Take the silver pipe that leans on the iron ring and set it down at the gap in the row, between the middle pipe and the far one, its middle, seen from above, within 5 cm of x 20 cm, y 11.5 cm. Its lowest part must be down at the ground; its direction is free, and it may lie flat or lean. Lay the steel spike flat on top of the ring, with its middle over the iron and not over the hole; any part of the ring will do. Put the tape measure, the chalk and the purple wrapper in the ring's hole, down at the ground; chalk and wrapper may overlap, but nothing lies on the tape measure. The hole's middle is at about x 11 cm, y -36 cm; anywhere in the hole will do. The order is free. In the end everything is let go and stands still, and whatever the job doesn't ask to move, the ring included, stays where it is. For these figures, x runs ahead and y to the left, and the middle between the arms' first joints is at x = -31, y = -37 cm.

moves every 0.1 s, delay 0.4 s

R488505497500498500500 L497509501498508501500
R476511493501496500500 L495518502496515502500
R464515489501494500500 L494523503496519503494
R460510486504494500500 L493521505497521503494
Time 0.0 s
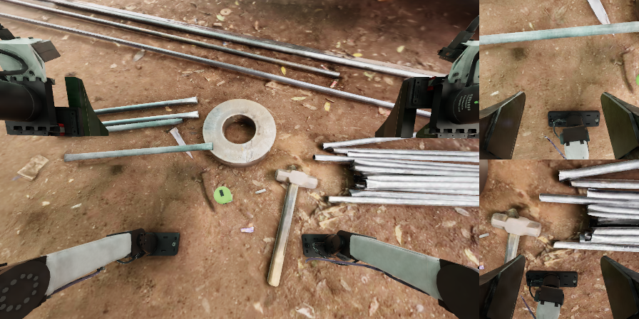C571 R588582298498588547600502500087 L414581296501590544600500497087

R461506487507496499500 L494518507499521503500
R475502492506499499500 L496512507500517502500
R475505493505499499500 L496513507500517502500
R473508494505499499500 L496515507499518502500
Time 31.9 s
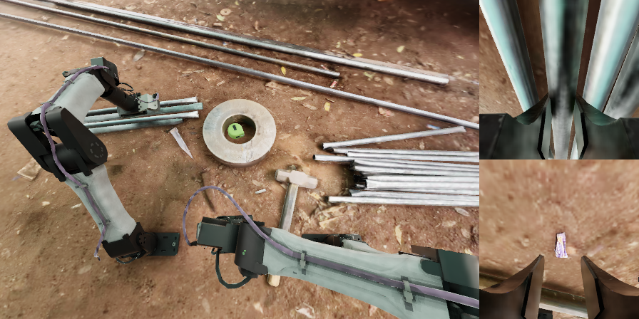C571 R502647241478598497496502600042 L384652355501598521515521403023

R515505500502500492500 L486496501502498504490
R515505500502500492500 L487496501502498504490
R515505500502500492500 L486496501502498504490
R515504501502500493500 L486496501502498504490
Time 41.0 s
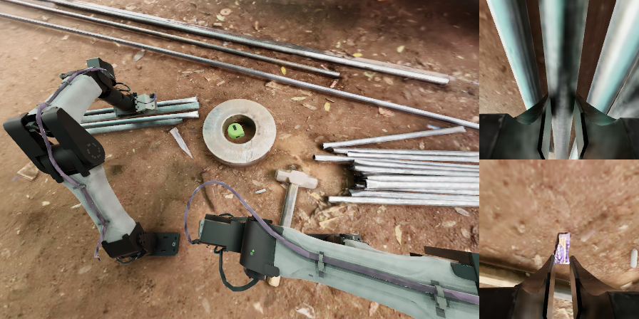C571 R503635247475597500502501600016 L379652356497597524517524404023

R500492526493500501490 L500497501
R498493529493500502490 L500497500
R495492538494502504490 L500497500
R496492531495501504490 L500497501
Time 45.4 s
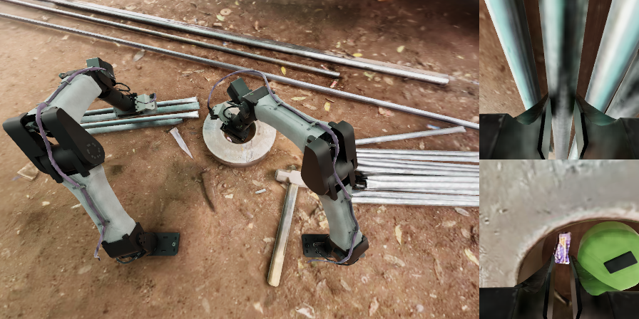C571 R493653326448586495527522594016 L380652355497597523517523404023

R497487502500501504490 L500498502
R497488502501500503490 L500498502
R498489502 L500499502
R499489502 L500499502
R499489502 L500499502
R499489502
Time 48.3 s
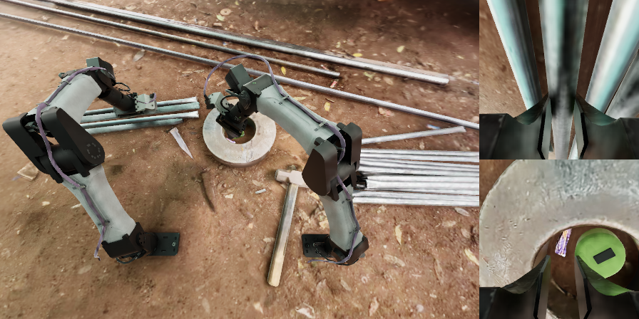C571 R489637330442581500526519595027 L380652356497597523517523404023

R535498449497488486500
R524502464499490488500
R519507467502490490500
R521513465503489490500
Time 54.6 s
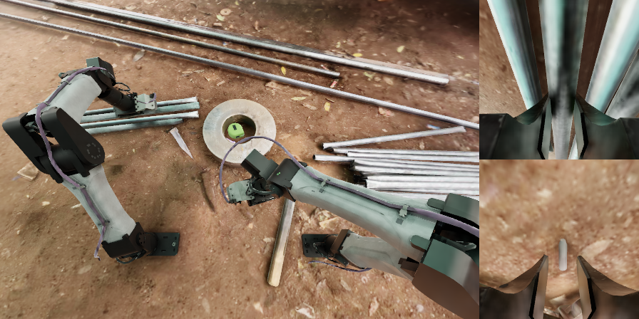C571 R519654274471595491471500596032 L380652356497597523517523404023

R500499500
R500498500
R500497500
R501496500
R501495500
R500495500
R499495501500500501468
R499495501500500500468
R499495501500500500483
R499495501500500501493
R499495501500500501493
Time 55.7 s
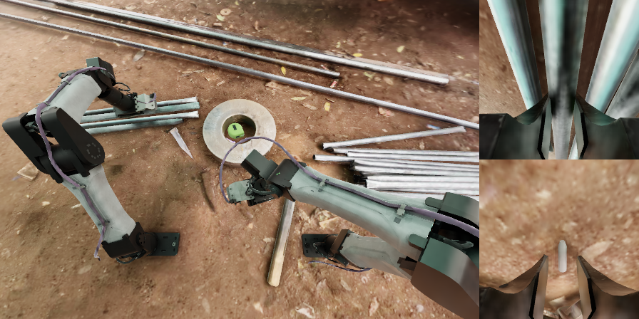C571 R519654274471595491471500596017 L380652356497597523517523404023

R499495501500500500493
R499495501
R499495501
R499495501
R499495501
R499495501
R499495501
R499495501
R499495501
R500496500
R501498499
R501499499
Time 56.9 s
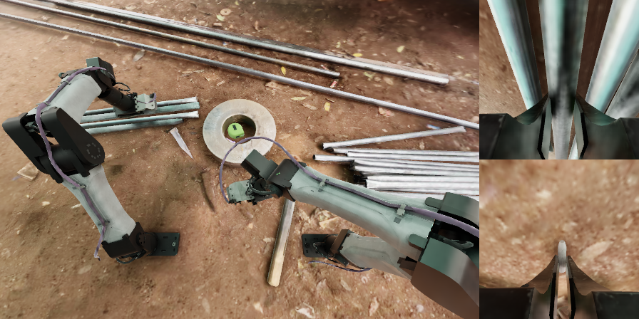C571 R519654274471595491471500596008 L380652356497597523517523404023

hold
hold
R501488500 L500500500500500500514
R501478500500501501493 L500500500500500500512
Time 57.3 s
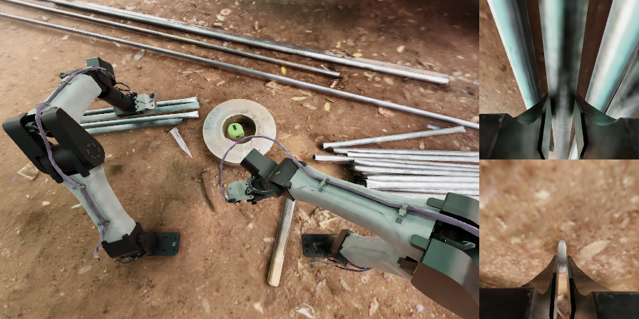C571 R518653274471595491471500596008 L380652356497597523517523404023

R499464502499504502493 L500500500500500500511
R499454503498507503493 L500503498
R500460503497508503493 L501508497
R500461506494510503493 L501495493
R500461510492513503493 L501482490
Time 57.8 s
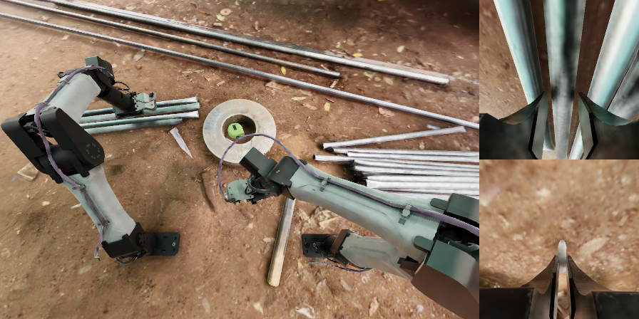C571 R518650275472595491471501596008 L380649356497597525517525405034

R494461520490515504493 L500471488497494498500
R489467525489515504493 L500465486497488497500
R488483527487514503493 L502471481495482495500
R488495527486513502493 L505481474492477493500
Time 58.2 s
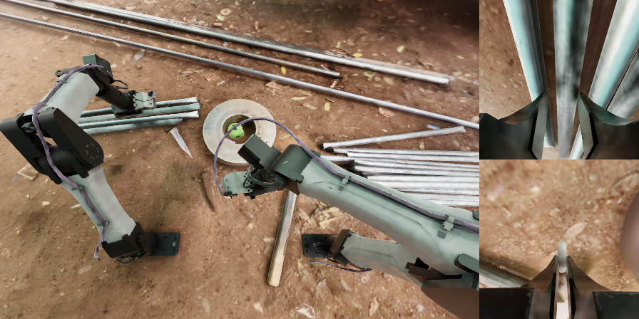C571 R516636279468594494477499597008 L380648356497597525517526405034

R491500517488511502493 L505494474490480493500
R489502520489510503493 L510497473490479493500
R486502524489511504493 L515501471490477492500
R487502522491510504493 L514506474490481493500
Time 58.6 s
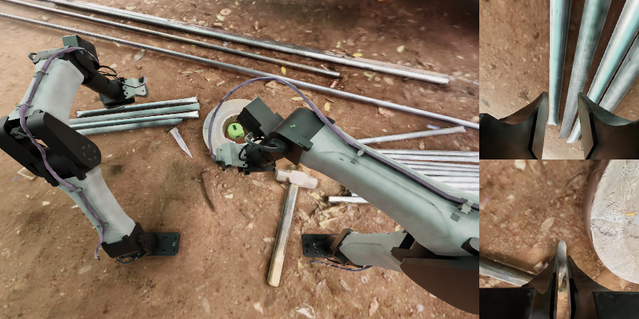C571 R510625291462592495490501599008 L379632356495595530529530409034

R487504525491510505493 L519502474492479494505
R487504525490510505493 L522498474494476494505
R487503522492509505493 L518500478494480495500
R487505524491510505493 L522507475494478494500
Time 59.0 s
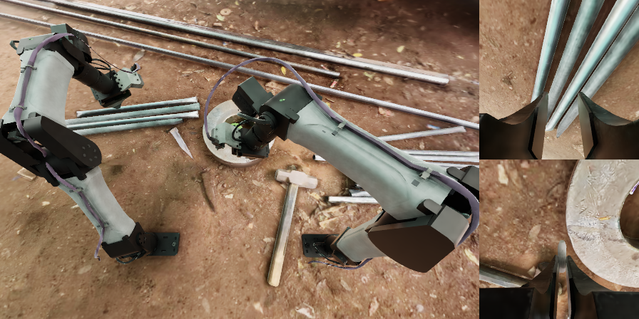C571 R506624301459591494498505600008 L383628351496596526547525415034

R486506525490510505493 L524516474493476494500
R482505533491511507493 L529519471493472493500
R483509535491512507493 L531515476496471493500
R487516528490512506493 L531513481499469494500
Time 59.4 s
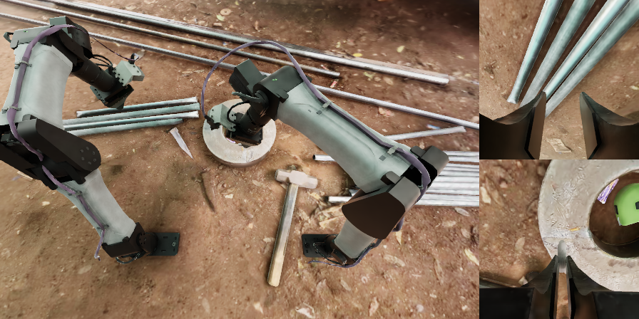C571 R502623309456590495505508599008 L389623348496596527563524426038

R488520524490512506493 L529512483500468495500
R490529516489511505493 L529514484501468495506
R491535514490511506493 L529515485501468495506
R492537510492509506493 L528515485502467495505
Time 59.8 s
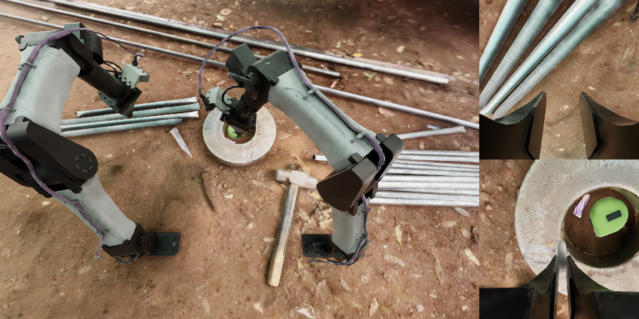C571 R496623322450587498514510598008 L399624338497598520580515442038

R491538510494508506493 L528514486503467496500
R490535508497506506493 L528514485503467496500
R489530508499504507493 L529513486503467497500
R490527506499503506493 L529513486504467497500
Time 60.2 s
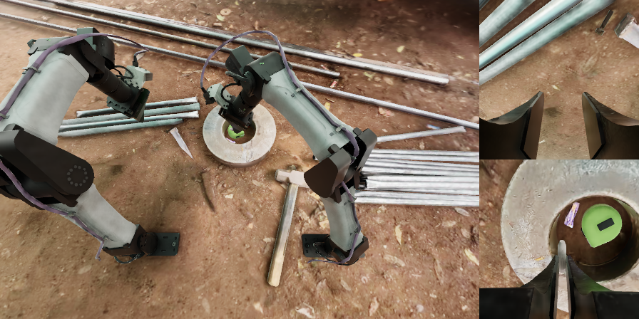C571 R495631325449586496523518596008 L410624333496598521594511467044

R489519506500502507493 L528514486504467497500
R489514507501502507493 L527515485504467498500
R492515505500502506493 L527515486504467498500
R493514504500502506493 L527520488504467499506
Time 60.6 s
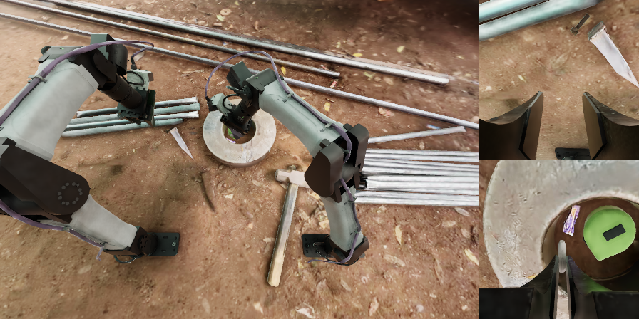C571 R495642325450586495526521594008 L421624327493597524600508496045

R493512504500502506493 L526524489504467499506
R493509504500502506493 L519533495504467500505
R493505505500502506493 L512537500504468500500
R493504504500501506493 L504534504504474501500
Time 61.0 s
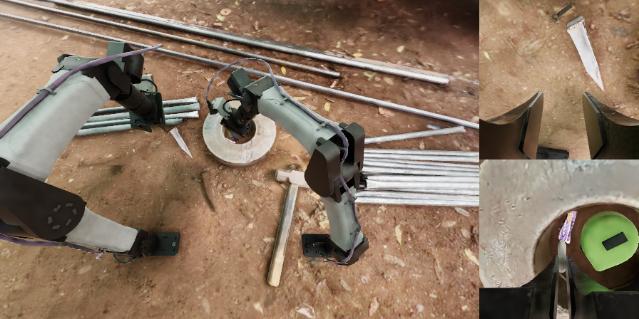C571 R494646326449586496527520594008 L432624322490596526597504523047

R494504503499501505493 L500532507503481502500
R495505502499501505493 L498532508501487502500
R495505502498501505493 L497533506499491502500
R495506502498501505493 L497534504498493503500
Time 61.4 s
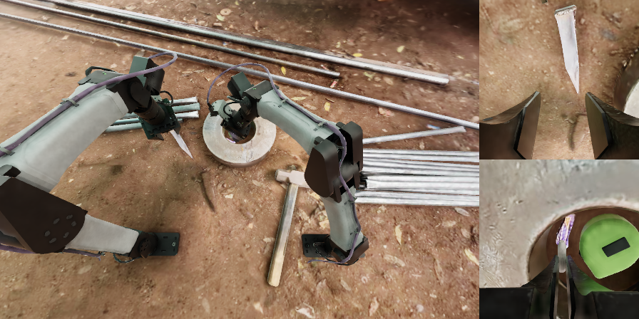C571 R493648326448586497527520594008 L438630320484595526587501549051

R496506501498501505493 L496535501496495503500
R496507502498501505493 L496536500495496503500
R496508501498501505493 L496538500494497503500
R495508501498501505493 L496539500494498504500
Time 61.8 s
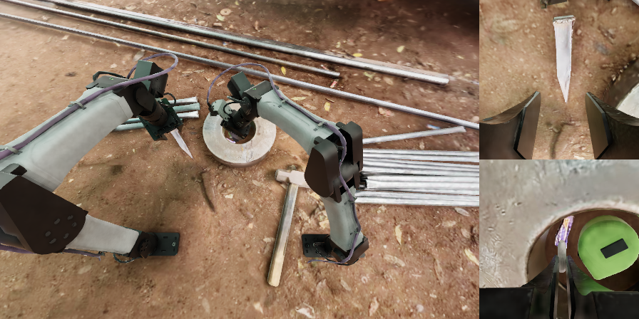C571 R493648326448585497527519594008 L439631323483594530582497557051

R496508501498501504493 L496538499494498504500
R496506502499501504493 L496535497494498504500
R496506502499501504493 L496532497494498504500
R496507502498501504493 L496530496494499504500
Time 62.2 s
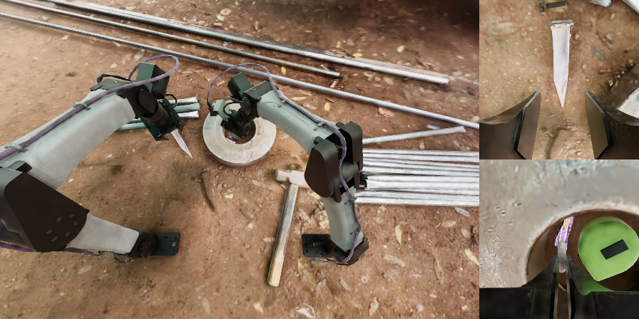C571 R493648326448585497527520594008 L439634324482594531581496558051

R496506502498501504493 L496530495494499503500
R496506501498501504493 L496530495494499503500
R496506501498501504493 L496530495493499503500
R496507501498501504493 L496529495493499503500
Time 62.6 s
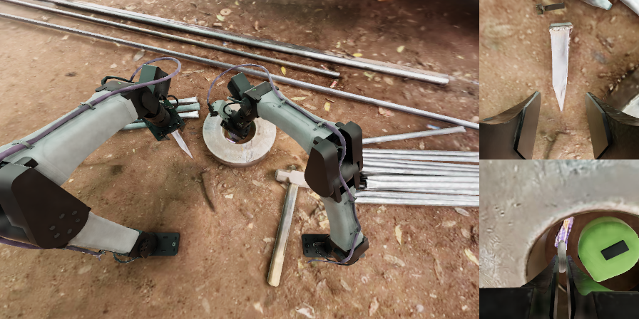C571 R493648326448585497527519594008 L439635325482593531581496559051

R496506501498501504493 L496529495493499503500
R496507501498501504493 L496528495493499503500
R496507501498501504493 L496528495493499503500
R496506501498501504493 L496525495494499503500
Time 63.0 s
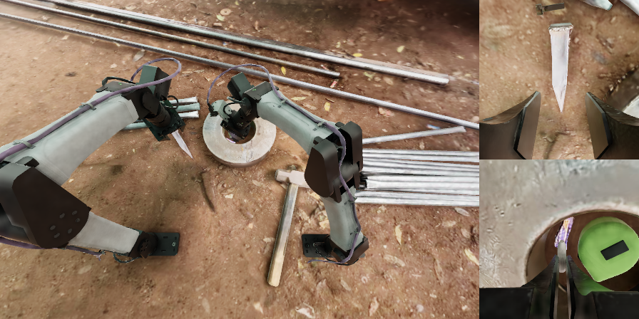C571 R493648326448585497527519594008 L439636325482593531581496559051

R496507501498501504493 L496521496496499503500
R496506502498501504493 L496520496496499503500
R496507501498501504493 L496520496496499503500
R496506502498501504493 L496519496496499503500
R496506501498501504493 L496519496496499503500
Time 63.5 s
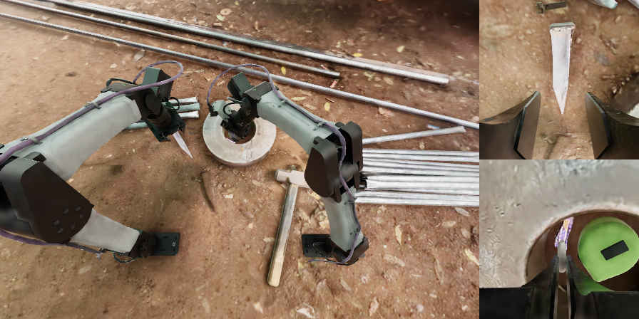C571 R493648326448585497527519594008 L439638325482594529581498559051

R496507501498501504493 L497519496496499503500
R496507501498501504493 L497519495496499503500
R496506501498501504493 L497517496496499502500
R496506501498501504493 L498513497497499502500
R496507501498501504493 L498512498497499501500
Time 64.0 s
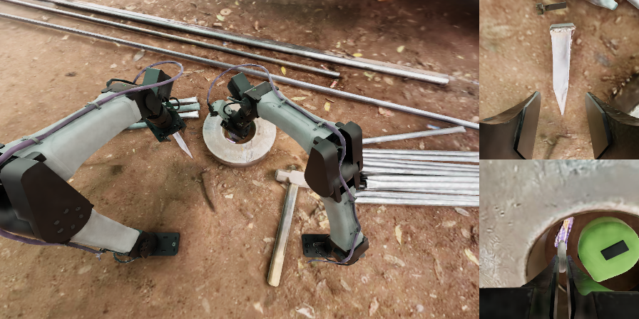C571 R493648326448585497527519594008 L439638325481594529581498559051

R496507501498501504493 L498512498497499501500
R496506501498501504493 L498512498497499501500
R496507501498501504493 L498512498497500501500
R496507501498501504493 L498512498497499501500
R496507501498501504493 L498511498497499501500
R496506502498501504493 L498508498
R496506501498501504493 L498507498
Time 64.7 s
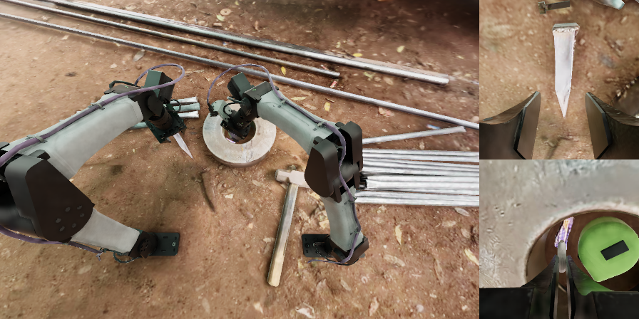C571 R493648326448585497527519594008 L438640324480594528581500559051

R497507501498501504493 L498507498
R497507500498501503493 L498507498
R498507500498501503493 L498507498
R498506500498501503493 L498507498
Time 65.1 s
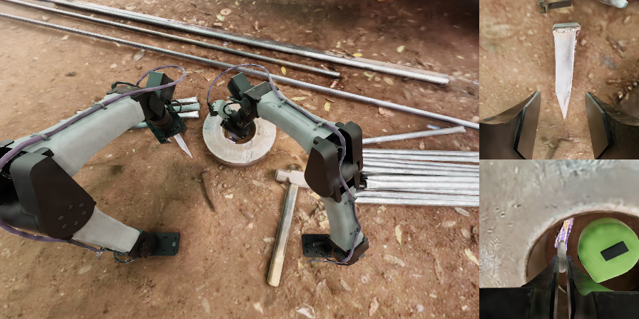C571 R493648326447585497526520595008 L438641324480594527580500559051

R498506500498501503493 L498507498
R497505500498501503493 L498506498
R497504500498501503493 L498504498
R498504501498501503493 L499502499
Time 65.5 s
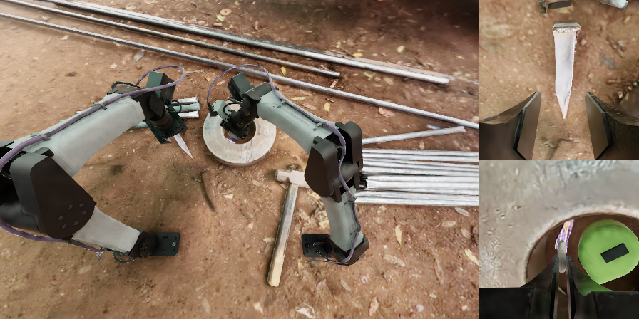C571 R493649326447585497526520595008 L438641324480594526580500559051

R498504501498501503493
R498504501498501503493
R497504500498501503493
R497505500499501502493
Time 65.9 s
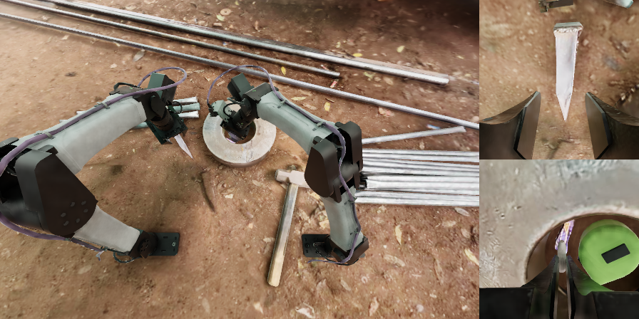C571 R493649326447584497526520594008 L438642324480595525580501560051

R498505500
R499505500
R499504501
R499504501
R499504500
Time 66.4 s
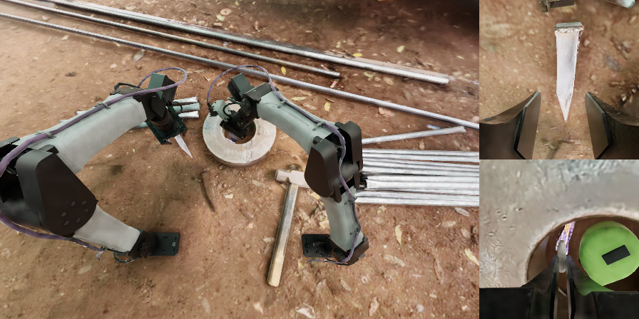C571 R492649326446584497526520594008 L438642324479595525580502560051

R499504500
R500504500
R500503500
R500503500
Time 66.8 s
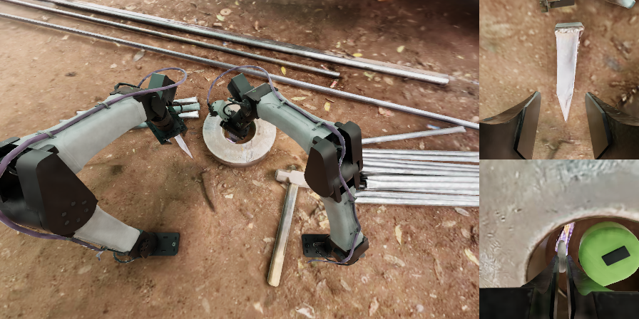C571 R492649326446584497526520594008 L438642324479595525580502560051

R499503499499500501514 L499507504500501500500
R499504499499500501514 L498513508
R499503499499500501512 L499520508
R500502500 L499522506
R501490501 L499519504
R501477502 L499517504
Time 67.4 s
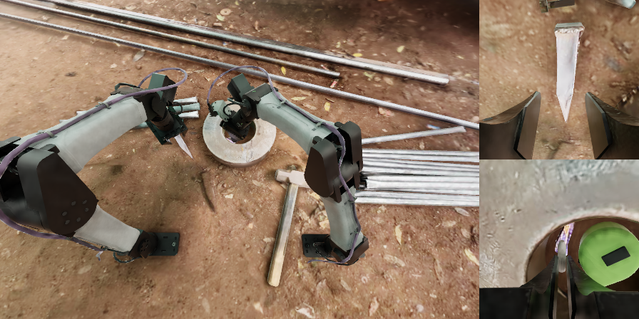C571 R492649326446584497526520594020 L438644324479595524580502560051

R502463503 L499512505503501500500
R505454503 L499510505
R508467499497500500500 L499506504
R513471492496504498500 L499504504
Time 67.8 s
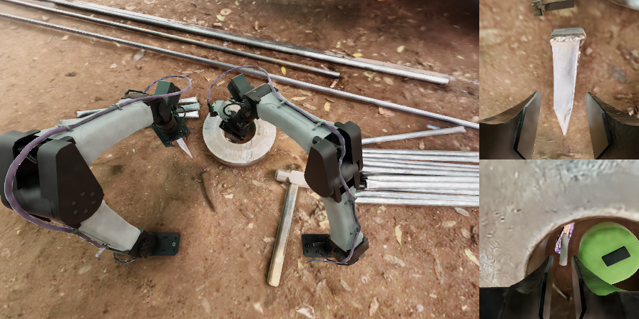C571 R492648327445584497526520594021 L438651324479595524580503560051

R516472487495507496500 L499503503
R515467487497508496500 L499503502
R521457485501510497506 L499503501500502500486
R526447483505512498506 L498503500500501500486
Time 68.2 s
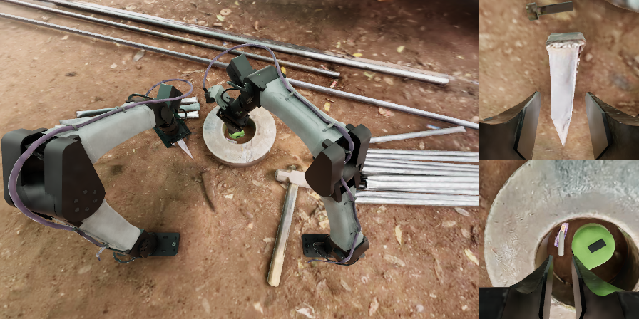C571 R491635329443582501526518595021 L438653325479594525580502560051

R527447483506511498500 L498503500500501500490
R529453484507512498509 L498503500500501500469
R532466484507513497509 L498502501500501500470
R532479485505512496506 L500502502500502500483
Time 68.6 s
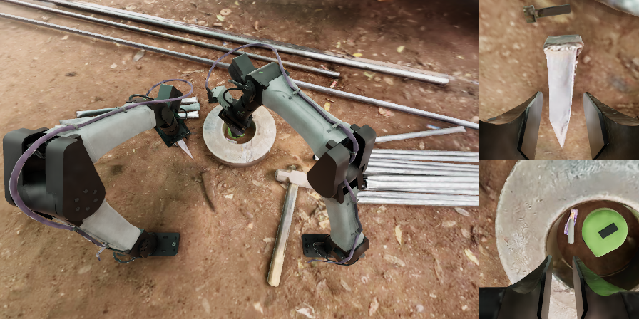C571 R496631323447585499534523591026 L438653326479594526580501560038

R532477488507513497509 L500502501500502499483
R533474490509513499509 L500502501500502499483
R530476491509512499506 L500502501
R531474491509512499508 L500491501
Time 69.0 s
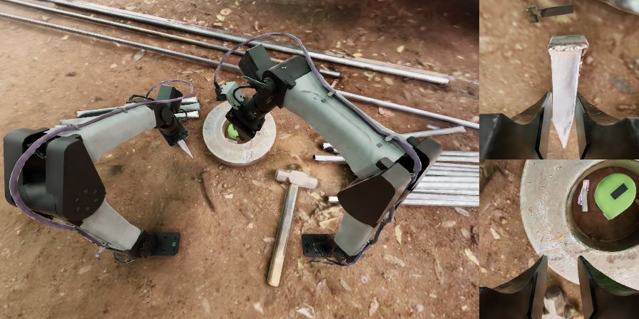C571 R504621315449586504542520588034 L438654325478594525580502560025

R532475490509512498508 L500481502
R528481492508511498505 L500480501
R527481492508511498508 L501465503
R527481492508511498508 L501450505
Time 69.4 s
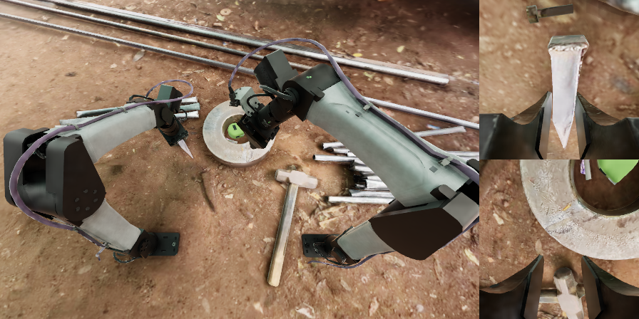C571 R512616309451587512551517585046 L438654325478594525580502560026

R528483491507510498505 L501441507503502498490
R529482491507510497508 L507435505504502498490
R529482490507511497507 L512433500504502498490
R529484488505510497505 L515431496503502498490
